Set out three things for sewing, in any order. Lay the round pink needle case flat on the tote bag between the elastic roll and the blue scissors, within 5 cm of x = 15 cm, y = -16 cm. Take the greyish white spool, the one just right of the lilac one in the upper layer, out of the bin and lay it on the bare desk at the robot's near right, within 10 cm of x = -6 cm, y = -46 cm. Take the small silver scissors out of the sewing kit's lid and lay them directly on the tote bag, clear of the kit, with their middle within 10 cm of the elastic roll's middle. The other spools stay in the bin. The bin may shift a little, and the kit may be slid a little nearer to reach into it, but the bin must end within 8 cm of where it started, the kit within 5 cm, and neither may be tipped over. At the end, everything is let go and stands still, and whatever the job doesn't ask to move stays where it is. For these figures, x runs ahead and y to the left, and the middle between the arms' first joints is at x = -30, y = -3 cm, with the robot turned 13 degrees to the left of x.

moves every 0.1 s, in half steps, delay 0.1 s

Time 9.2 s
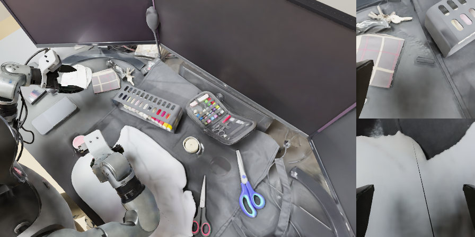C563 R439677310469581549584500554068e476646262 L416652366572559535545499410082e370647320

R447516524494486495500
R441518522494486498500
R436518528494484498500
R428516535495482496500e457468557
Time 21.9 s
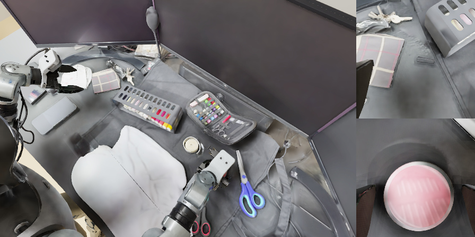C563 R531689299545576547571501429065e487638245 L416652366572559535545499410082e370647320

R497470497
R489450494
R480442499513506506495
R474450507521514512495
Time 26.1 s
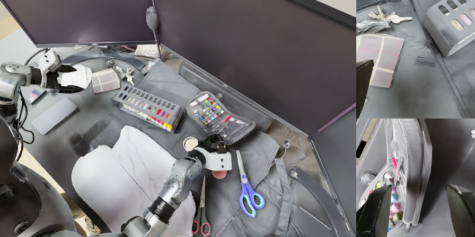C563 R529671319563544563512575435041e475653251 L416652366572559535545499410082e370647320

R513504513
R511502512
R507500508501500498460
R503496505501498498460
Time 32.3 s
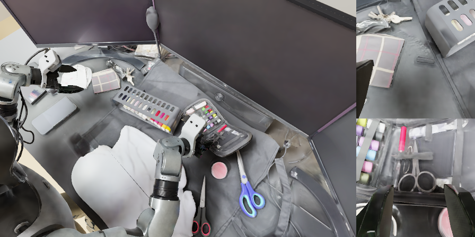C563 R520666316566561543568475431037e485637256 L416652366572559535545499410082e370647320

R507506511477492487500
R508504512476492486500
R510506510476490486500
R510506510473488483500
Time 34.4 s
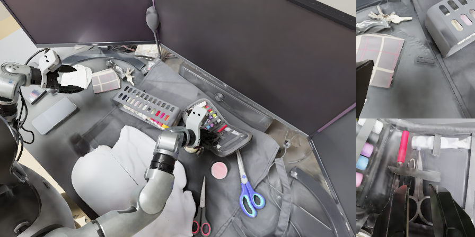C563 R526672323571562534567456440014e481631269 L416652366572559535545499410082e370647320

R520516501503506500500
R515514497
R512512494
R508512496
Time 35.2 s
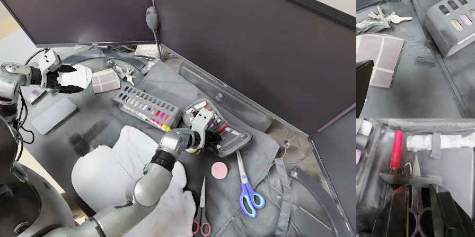C563 R530676323572561533565459436014e478631272 L416652366572559535545499410082e370647320

R501506496
R500506497
R500506497
R501506496
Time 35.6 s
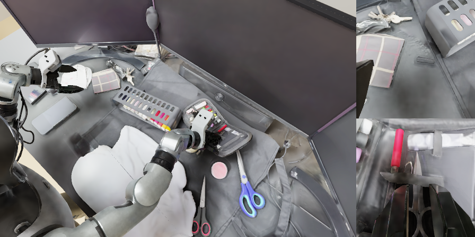C563 R530677323572561533565459436014e478631272 L416652366572559535545499410082e370647320

hold
hold
hold
R501502498502500501495
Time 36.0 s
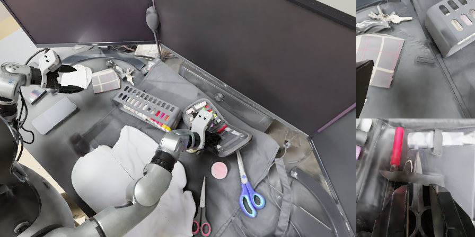C563 R530677322572561533565458437014e478631272 L416652366572559535545499410082e370647320

R501502498502500501495
R500502500502500501495
hold
hold
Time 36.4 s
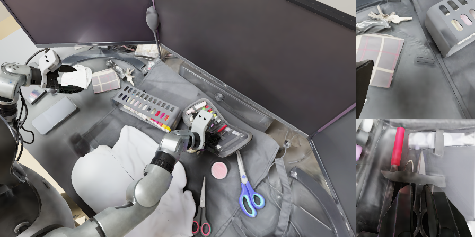C563 R530677323572561534565458437008e478632272 L416652366572559535545499410082e370647320

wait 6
R496488505500500500495
R492478509500500500495
R487468516498500499495
R482460522501498498507
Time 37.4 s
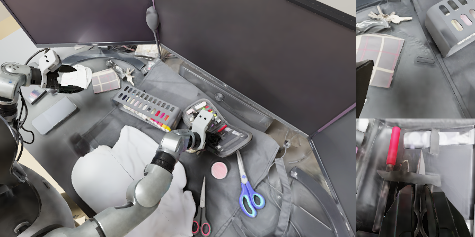C563 R530676322573561532564457436008e479631272 L416652366572559535545499410082e370647320

R469456516
R456456511
R441460494509496505500
R431470481514494508500
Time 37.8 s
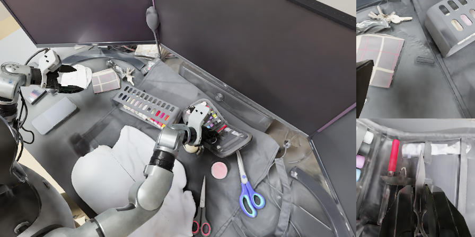C563 R527669322574560531563456436008e481631269 L416652366572559535545499410082e370647320

R426472471522492510500
R423468472528492510500
R443470482522494508500
R448478476527494508500
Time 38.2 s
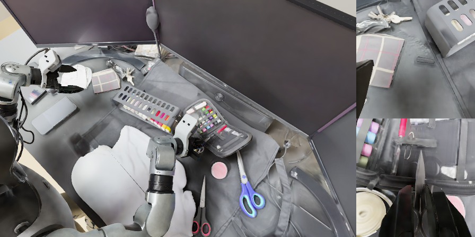C563 R516668315570561537566466433008e483639257 L416652366572559535545499410082e370647320

R449492462530496511500
R458494469527496508500
R478502482529496508500
R496530476531498509500e477534433
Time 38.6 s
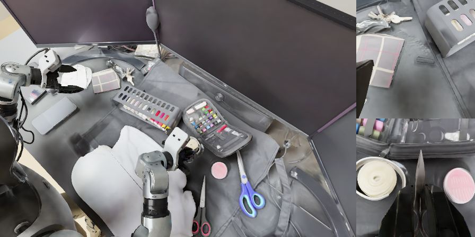C563 R508670308565561546569478431008e482646246 L416652366572559535545499410082e370647320

R503528477525500507500e477530443
R511522486527500504500
R516526487527498504500
R514528483522500502500
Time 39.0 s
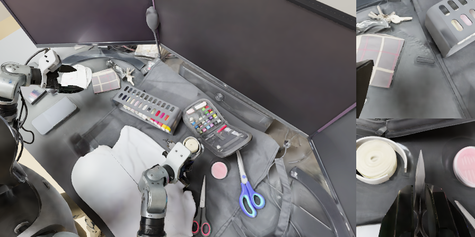C563 R508678303561559553570492429008e478650237 L416652366572559535545499410082e370647320

R517520495517500501500
R516522500513500500500
R511520499507500501500
R510518503
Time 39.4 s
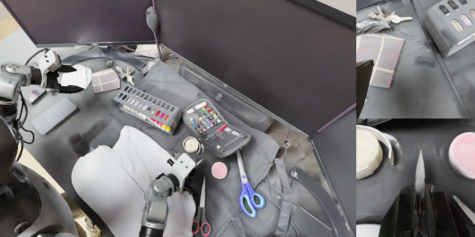C563 R511683301560555557569499428008e476652231 L416652366572559535545499410082e370647320

R508516506
R509516505
R507510508
R505508509
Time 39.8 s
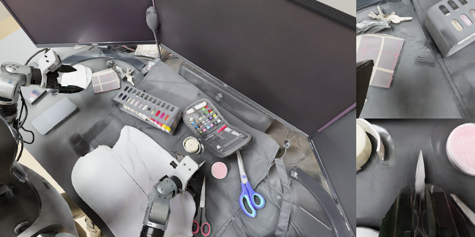C563 R513687300560556557569499428008e475652232 L416652366572559535545499410082e370647320

R507508511
R507508511
R505506509
R502500507
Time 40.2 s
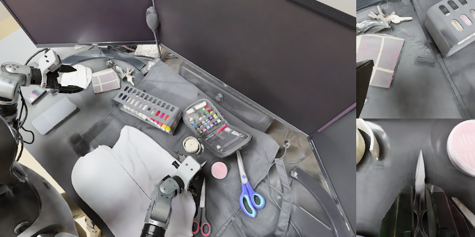C563 R514690301560556557569499428008e475653233 L416652366572559535545499410082e370647320

R501496506
R498494506
R498494506
R498494506
R498494506
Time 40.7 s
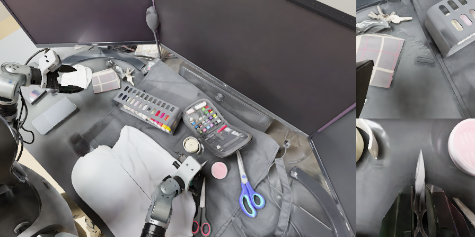C563 R514690301560556557569500428008e475653233 L416652366572559535545499410082e370647320

R498494506
R499496504
R497496503
R499496502
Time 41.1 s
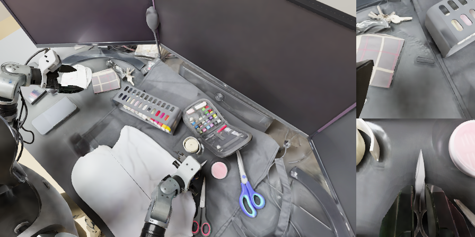C563 R514690302560555558569500428008e475653233 L416652366572559535545499410082e370647320

hold
hold
hold
hold
R500502500500500500514
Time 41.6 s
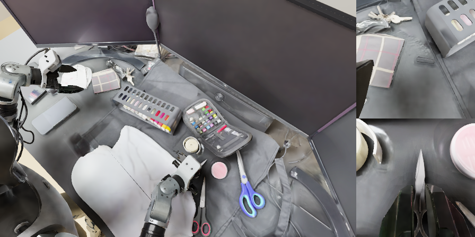C563 R514689302560554558569500428008e475653233 L416652366572559535545499410082e370647320

R500502500502500501514
R501502498500500500509
hold
R500504497
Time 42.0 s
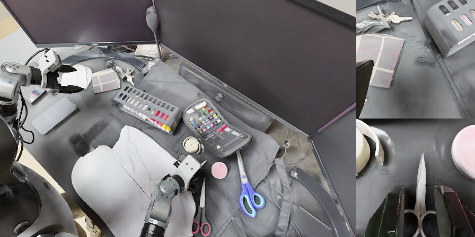C563 R514689302560554559570501428021e475653233 L416652366572559535545499410082e370647320

R500504497
R495482493
R488458490
R476426488
R467408487
R473436492
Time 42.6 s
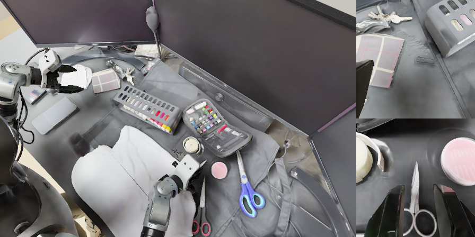C563 R513681300562553558569499428021e476651231 L416652366572559535545499410082e370647320

R483470496
R494496498
hold
hold
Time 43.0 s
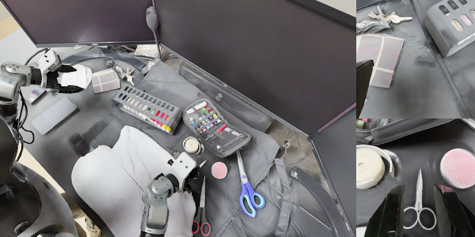C563 R511675300561553559570500428021e477650230 L416652366572559535545499410082e370647320

hold
L523502488500490497460
L544504477502484494460
L540502476501484498460
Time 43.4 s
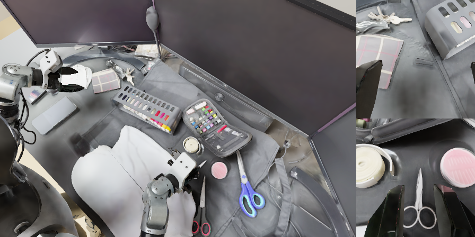C563 R510675299560554559570500428021e477650230 L419652365572558537547498412058e371648320

L540504473500480500473
L557504461497476497485e493488505
L576502440495476491495
L582508433496472486500
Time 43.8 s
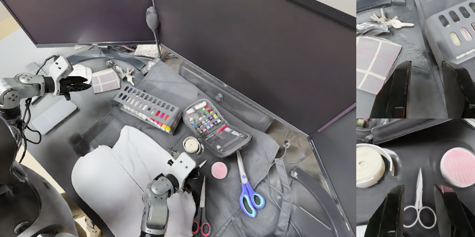C563 R510675299560554559570500428021e477650229 L425654363566558548558501419022e373650320

L584518434497472488500e527532483
L575530442498474490500e526534477
L560544461499476494500
L555554467501478493500
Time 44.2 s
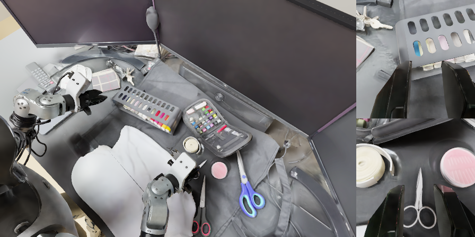C563 R510675299560554559570500428021e477650229 L438659353560554558571496430022e379656317

L543556478504478495500
L528538487504484498500
L526530490504488498500
L524530489504492498500
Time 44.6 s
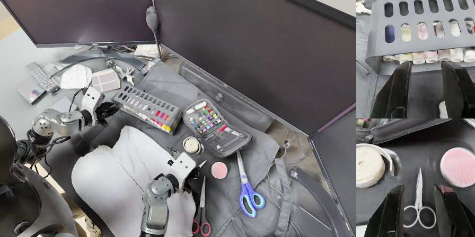C563 R510675299560554559570500428021e477650229 L445667350554553566579494439022e385663308

L523532488501492498500
L520524488503494497500
L519520489501494498500
L516518490
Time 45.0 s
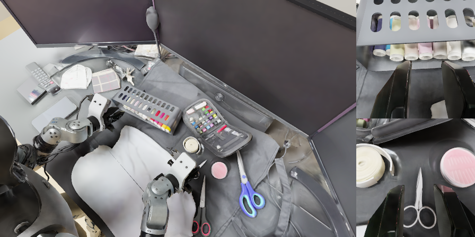C563 R510675299560554559570500428021e477650229 L448672348551552569582494444022e387665304

L516514490500498497500
L516512490501498496500
L514512488500498497500
L513512490501496498500
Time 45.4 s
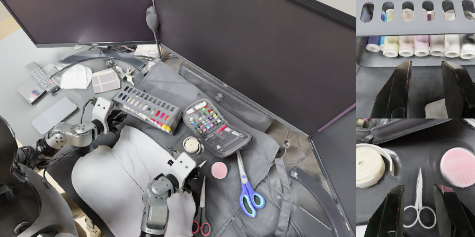C563 R510675299560554559570500428021e477650229 L449675347549551571584494446022e388666303

L512508492
L508504493
L506500492
L506498492
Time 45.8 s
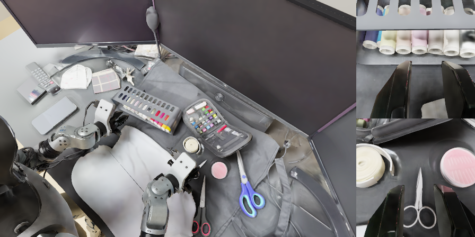C563 R510675299560554559570500428021e477650229 L450677347548551572585494448022e388666301

L506498492
L506498492
L504498495
L503498497
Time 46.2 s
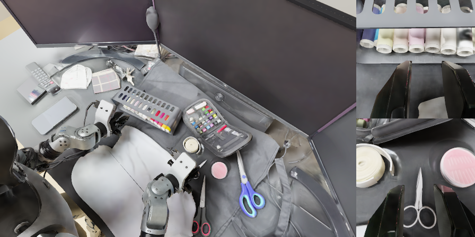C563 R510675299560554559570500428021e477650229 L451677346548551571585494447022e389666301

hold
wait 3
L511524506
L520546511
L515544510
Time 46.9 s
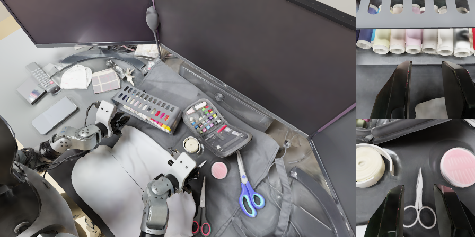C563 R510675299560554559570500428021e477650229 L452678347549550571584493447022e389666301

L517536514
L520532516
L519526515
L516514518
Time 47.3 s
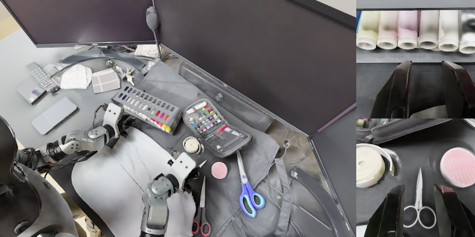C563 R510675299560554559570500428021e477650229 L455685349548551571585493447022e390667301

L517502521
L513500518
L509498517
L510498516
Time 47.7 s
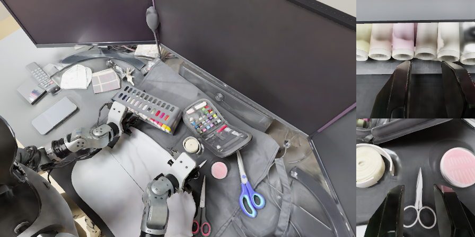C563 R510675299560554559570500428021e477650229 L457686351549551571584494447022e393666303

L510496516
L510498516
L510498516
L509498515
